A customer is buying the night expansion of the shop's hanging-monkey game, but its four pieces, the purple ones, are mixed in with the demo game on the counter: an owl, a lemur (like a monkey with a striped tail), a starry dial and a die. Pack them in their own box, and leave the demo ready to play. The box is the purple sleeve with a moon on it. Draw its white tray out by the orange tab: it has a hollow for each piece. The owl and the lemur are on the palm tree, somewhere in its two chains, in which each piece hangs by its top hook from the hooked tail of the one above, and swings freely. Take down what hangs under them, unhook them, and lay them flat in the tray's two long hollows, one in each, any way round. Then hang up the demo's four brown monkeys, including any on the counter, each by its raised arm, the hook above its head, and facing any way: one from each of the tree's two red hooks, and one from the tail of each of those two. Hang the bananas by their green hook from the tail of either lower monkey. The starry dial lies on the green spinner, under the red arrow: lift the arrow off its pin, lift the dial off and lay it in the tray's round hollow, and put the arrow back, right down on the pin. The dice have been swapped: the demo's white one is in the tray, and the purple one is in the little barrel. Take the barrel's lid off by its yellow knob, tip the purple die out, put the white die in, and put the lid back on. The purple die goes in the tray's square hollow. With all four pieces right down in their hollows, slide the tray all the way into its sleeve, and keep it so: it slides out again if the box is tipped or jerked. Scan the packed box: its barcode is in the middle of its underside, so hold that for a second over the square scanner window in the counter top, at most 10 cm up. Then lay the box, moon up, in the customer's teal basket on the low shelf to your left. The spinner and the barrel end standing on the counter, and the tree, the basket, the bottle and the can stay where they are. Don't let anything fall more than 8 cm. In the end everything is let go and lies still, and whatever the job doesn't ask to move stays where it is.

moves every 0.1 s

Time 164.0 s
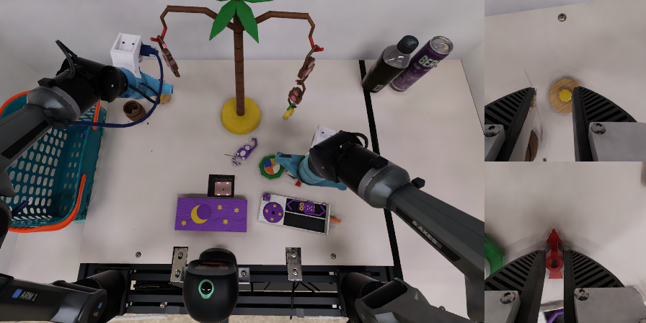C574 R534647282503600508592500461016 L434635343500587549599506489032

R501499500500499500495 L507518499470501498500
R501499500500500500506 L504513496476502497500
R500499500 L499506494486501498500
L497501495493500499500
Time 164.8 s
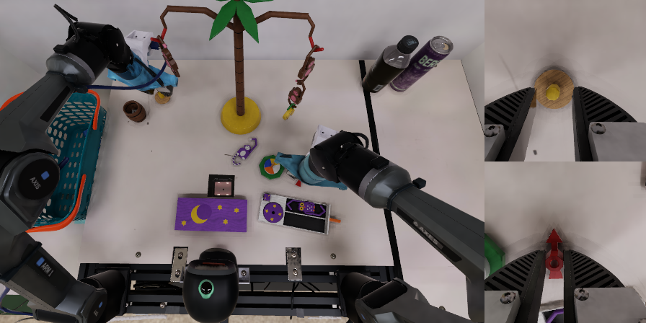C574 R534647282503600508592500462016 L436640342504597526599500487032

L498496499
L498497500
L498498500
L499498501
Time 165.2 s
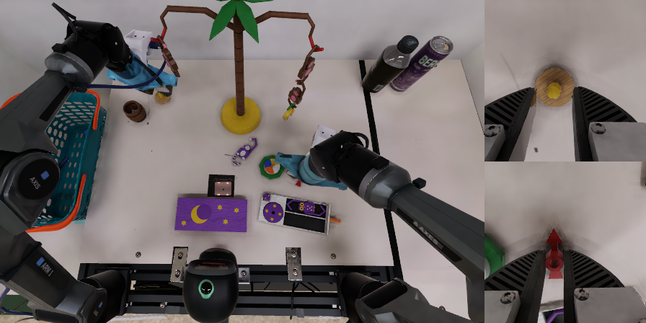C574 R534647282503600508592500462016 L435640342504597525599500487032

hold
hold
hold
hold
R499491500500499500500 L499507501
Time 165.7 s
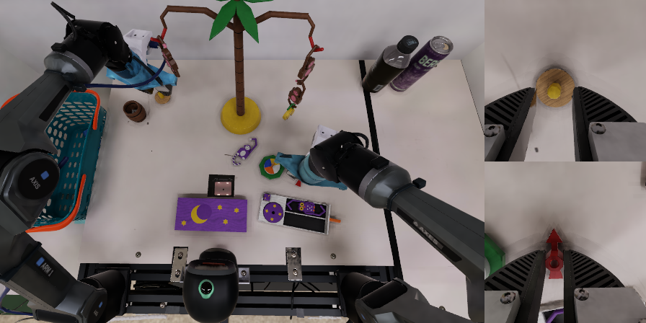C574 R534647282503600508592500462016 L435639342504597526599500487032

R498481500500497500500 L498513502
R490470502502486500500 L499517502
R482464504503475499500 L499520502
R474463505503465499500 L500516502
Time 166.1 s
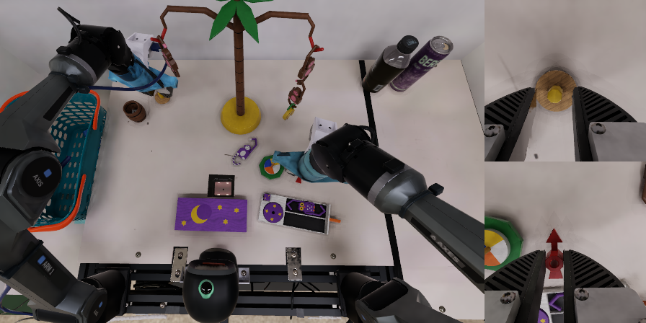C574 R531638283502599511597501477016 L435643342503597525599500487032

R471463505503461499500 L500510502
R468467505503459499500 L500506502500500500495
R465471504503459499500 L500505501501500500495
R466482504501461499500 L500504501501500500492
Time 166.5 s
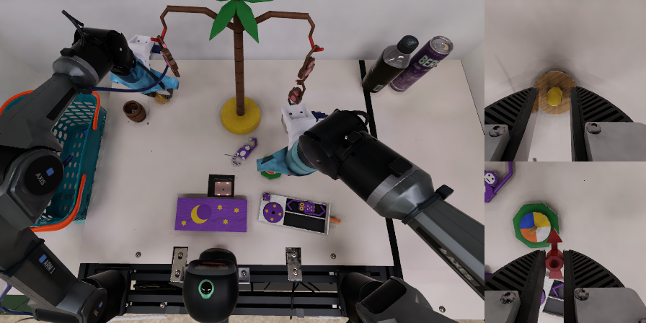C574 R521627285498599515598499522016 L435644342503597525599500487027

R468491505499462499500 L500504501500500500492
R478506508496471499500 L500502501500500500492
R488515510494478499500 L500501501500500500492
R495517507495488499500 L500500501500500500492
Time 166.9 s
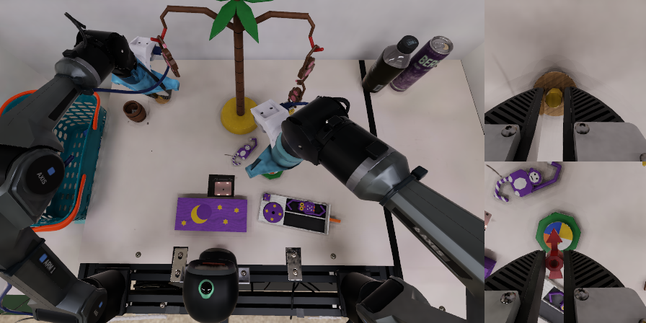C574 R515628288495599511586499552016 L435645342503597525599500487015

R498515504496495500500 L500499501500500500492
R497513502 L500499501500500500494
R497512502 L500499501500500500495
R497510502 L500499500500500500495
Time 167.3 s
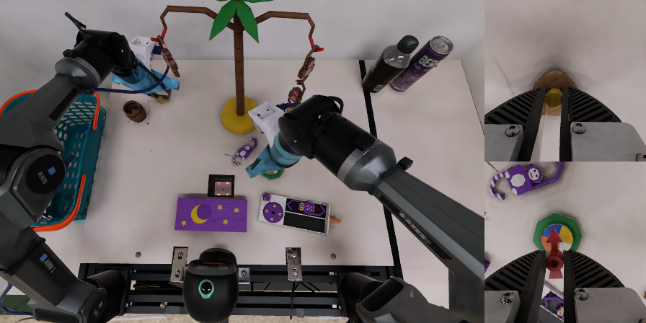C574 R515631288496600509584499554016 L435645343503597525599500487014

R498508501 L500499500500500500506
R498506501 L500499499
R498505501
R498505501
